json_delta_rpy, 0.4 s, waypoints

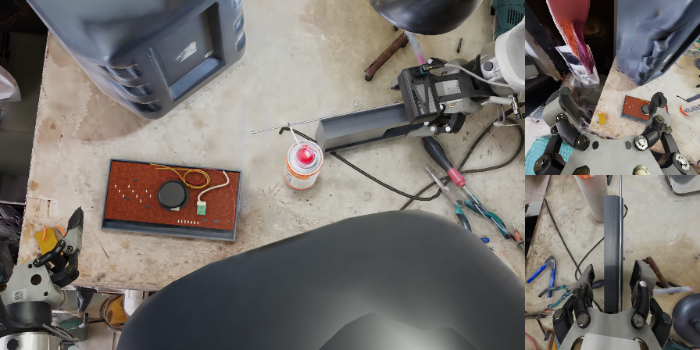R 355 -287 111, 7 67 -74, 99 -12 -1, 67. L 355 235 264, 95 -15 -27, -15 -99 2, 120. Camera 173 -3 1079, 17 -6 -98, -33 -94 0

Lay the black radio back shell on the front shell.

{"right": {"position": {"x": 1.4, "y": 2.9, "z": -6.3}, "rotation": {"roll": -0.1, "pitch": -0.2, "yaw": 0.0}, "grip": 0.21}}
